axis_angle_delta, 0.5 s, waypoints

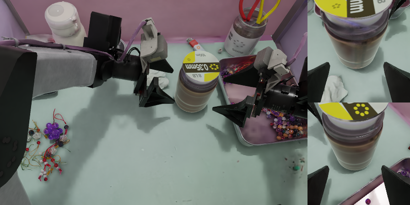R 312 -178 79, 44 86 -24, 89 -45 1, 87. L 344 -52 75, -5 -97 -25, -100 5 3, 87. Camera 46 13 562, 45 -4 -89, -4 -100 3

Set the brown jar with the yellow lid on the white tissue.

right position: 1.6 3.6 0.0; rotation: 0.18 0.35 0.92 2.8; gripper: 8.7
left position: 0.1 -3.5 0.0; rotation: 0.01 0.01 -1.00 1.7; gripper: 8.7
